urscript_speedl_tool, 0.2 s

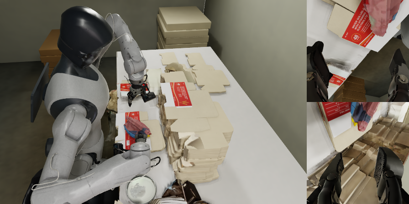R -58 812 692, -5 59 80, -4 -81 59, 49. L -94 800 982, 0 100 -1, -80 -1 -60, 89. Camera 996, 0 63 78, 100 0 0

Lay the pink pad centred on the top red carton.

speedl(in_tool([0.000, 0.000, 0.000, 0.00, 0.00, 0.00]), a=5) # right
rq_move(149) # right
speedl(in_tool([-0.014, -0.008, -0.005, 0.00, 0.00, 0.00]), a=5) # left
rq_move(65) # left
